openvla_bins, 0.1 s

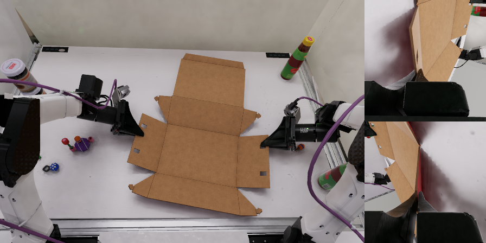R 271 69 736, -86 3 50, 44 53 73, 2. L -137 34 734, 87 21 45, 50 -37 -79, 3. Camera 702, 4 -51 -86

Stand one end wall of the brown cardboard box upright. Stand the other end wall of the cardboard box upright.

128 128 128 128 128 128 0 128 128 128 128 128 128 0
